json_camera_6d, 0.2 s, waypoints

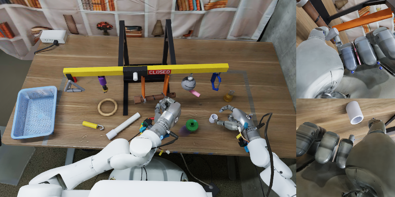R 338 86 1031, -51 12 85, -54 72 -43, 45, tips -59 -133 237, -57 -186 236, -27 -142 137, -6 -144 132, 16 -145 128. L 57 21 925, -36 -54 76, 85 -52 3, 14, tips -45 157 223, -45 180 225, -21 153 128, -1 156 123, 20 157 118. Camera 1015, 0 -50 -87
{"right": {"position": [0.338, 0.086, 1.031], "rotation": [0.665, 0.680, 0.310, -0.541, 0.724, -0.427], "gripper": 0.045, "thumb": [-0.059, -0.133, 0.237], "index": [-0.057, -0.186, 0.236], "middle": [-0.027, -0.142, 0.137], "ring": [-0.006, -0.144, 0.132], "little": [0.016, -0.145, 0.128]}, "left": {"position": [0.057, 0.021, 0.925], "rotation": [-0.380, -0.659, -0.650, 0.851, -0.524, 0.033], "gripper": 0.014, "thumb": [-0.045, 0.157, 0.223], "index": [-0.045, 0.180, 0.225], "middle": [-0.021, 0.153, 0.128], "ring": [-0.001, 0.156, 0.123], "little": [0.020, 0.157, 0.118]}}

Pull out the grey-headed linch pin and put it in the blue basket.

{"right": {"position": [0.338, 0.085, 1.031], "rotation": [0.666, 0.679, 0.309, -0.539, 0.724, -0.430], "gripper": 0.048, "thumb": [-0.059, -0.134, 0.237], "index": [-0.057, -0.186, 0.236], "middle": [-0.027, -0.142, 0.137], "ring": [-0.006, -0.144, 0.132], "little": [0.016, -0.145, 0.128]}, "left": {"position": [0.028, 0.029, 0.918], "rotation": [-0.451, -0.675, -0.584, 0.815, -0.579, 0.039], "gripper": 0.000, "thumb": [-0.045, 0.157, 0.223], "index": [-0.045, 0.180, 0.225], "middle": [-0.021, 0.153, 0.127], "ring": [-0.001, 0.156, 0.123], "little": [0.020, 0.157, 0.118]}}
